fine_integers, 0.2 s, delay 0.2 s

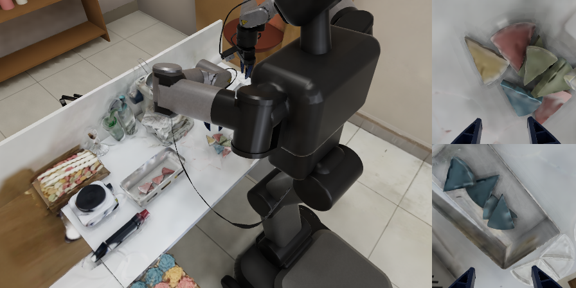R 430 -261 166, 0 0 -100, 89 -45 0, 42. L 318 43 105, -1 0 -100, -72 -69 1, 34. Camera -276 610 1011, 45 -44 -77, -70 -72 0
43026,-26065,16622,-26741,-16409,-16,4232,31838,4349,10517,28826,-12365,-163,3366

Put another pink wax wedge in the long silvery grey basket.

43033,-26070,16609,-26740,-16409,-23,4173,31138,2818,10681,28968,-12122,-2,3380
